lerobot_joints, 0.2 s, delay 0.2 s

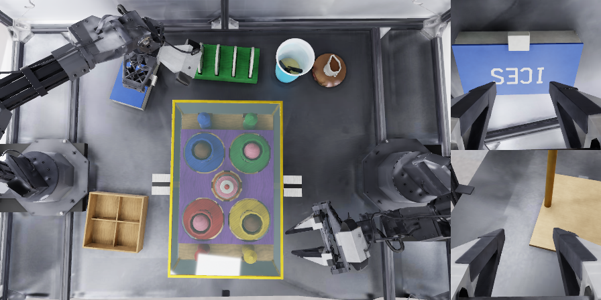R joints 40 -13 70 39 -39 -22, -150 -158 137, -25 89 -38, 96 27 0, 40. L joints 38 11 6 8 80 53, 258 185 146, 3 17 -98, -96 28 2, 44. Camera -2 -7 865, 9 1 -100, 0 -100 -1
{"right_j1.pos": 39.6, "right_j2.pos": -12.7, "right_j3.pos": 69.8, "right_j4.pos": 38.9, "right_j5.pos": -39.3, "right_j6.pos": -22.3, "right_grip.pos": 70, "left_j1.pos": 37.8, "left_j2.pos": 11.3, "left_j3.pos": 5.6, "left_j4.pos": 8.2, "left_j5.pos": 79.7, "left_j6.pos": 53.0, "left_grip.pos": 76}

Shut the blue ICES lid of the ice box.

{"right_j1.pos": 39.6, "right_j2.pos": -12.7, "right_j3.pos": 69.8, "right_j4.pos": 38.9, "right_j5.pos": -39.3, "right_j6.pos": -22.3, "right_grip.pos": 70, "left_j1.pos": 37.6, "left_j2.pos": 10.5, "left_j3.pos": 5.0, "left_j4.pos": 8.0, "left_j5.pos": 79.6, "left_j6.pos": 53.4, "left_grip.pos": 76}
